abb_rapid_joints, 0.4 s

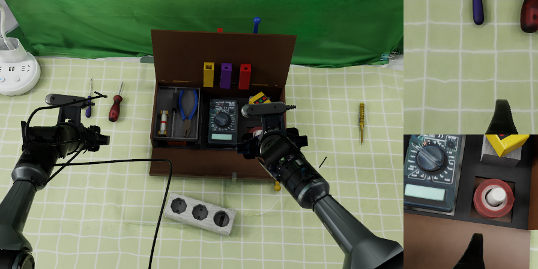R joints 33 104 -79 -25 44 37, 415 -109 143, 52 0 -86, 16 -98 10, 66. L joints -1 95 -66 -2 37 4, 406 304 120, 46 -2 -89, -2 -100 1, 46. Camera 11 9 1027, 42 3 -91, 7 -100 0
T_ROB_R: MoveAbsJ [32.9,103.8,-79.4,-24.7,44.0,37.0], vmax, fine, tool0;
T_ROB_R: g_MoveTo 66.4;
T_ROB_L: MoveAbsJ [-0.6,95.2,-65.6,-1.7,36.6,3.8], vmax, fine, tool0;
T_ROB_L: g_MoveTo 46.0;

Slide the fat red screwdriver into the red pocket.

T_ROB_R: MoveAbsJ [33.5,97.2,-69.4,-29.9,34.9,33.6], vmax, fine, tool0;
T_ROB_R: g_MoveTo 67.2;
T_ROB_L: MoveAbsJ [-3.0,108.4,-81.8,0.5,42.7,1.0], vmax, fine, tool0;
T_ROB_L: g_MoveTo 44.6;
